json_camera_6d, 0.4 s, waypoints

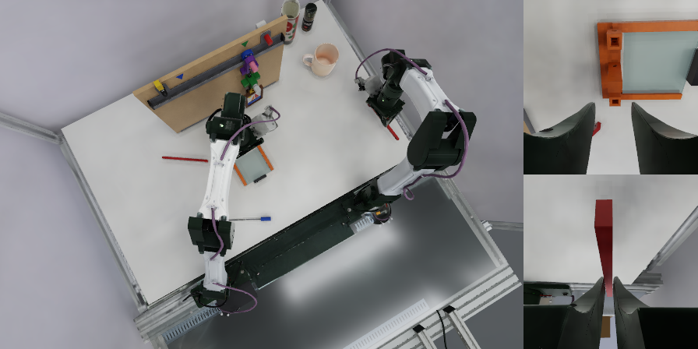R 436 -187 934, 12 27 95, 80 -60 7, 8. L -70 -96 879, 24 -2 97, 50 86 -11, 39. Camera 958, 1 -12 -99
{"right": {"position": [0.436, -0.187, 0.934], "rotation": [-0.587, -0.755, 0.291, 0.800, -0.595, 0.069], "gripper": 0.008}, "left": {"position": [-0.070, -0.096, 0.879], "rotation": [0.834, -0.507, -0.219, 0.496, 0.862, -0.105], "gripper": 0.039}}

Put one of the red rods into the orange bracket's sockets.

{"right": {"position": [0.429, -0.198, 0.911], "rotation": [-0.584, -0.756, 0.296, 0.803, -0.592, 0.071], "gripper": 0.000}, "left": {"position": [-0.082, -0.104, 0.852], "rotation": [0.779, -0.532, -0.331, 0.528, 0.842, -0.112], "gripper": 0.038}}
